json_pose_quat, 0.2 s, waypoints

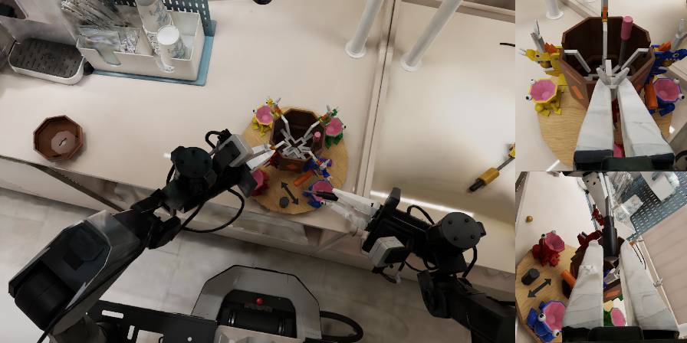R 334 -86 245, 32 94 -9, 70 -17 70, 12. L 413 51 211, 66 -67 -34, -71 -70 -1, 10. Camera 164 24 935, 27 5 -96, 17 -99 0
{"right": {"position": [0.334, -0.086, 0.245], "rotation": [0.156, -0.393, -0.626, -0.656], "gripper": 0.012}, "left": {"position": [0.413, 0.051, 0.211], "rotation": [0.220, 0.754, -0.318, 0.531], "gripper": 0.010}}

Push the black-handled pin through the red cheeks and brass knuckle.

{"right": {"gripper": 0.000}, "left": {"position": [0.411, 0.053, 0.209], "rotation": [0.233, 0.746, -0.318, 0.536], "gripper": 0.000}}
